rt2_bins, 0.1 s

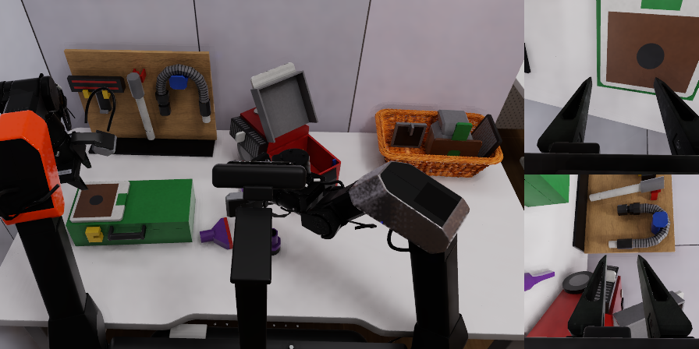R 316 54 169, 61 78 -14, 20 2 98, 27. L 314 392 140, 21 -14 -97, -97 -11 -20, 56. Camera -385 -19 859, 70 2 -71, 3 -100 0

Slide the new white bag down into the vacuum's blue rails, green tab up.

0 118 137 114 124 116 137 177 125 138 127 135 130 124 100
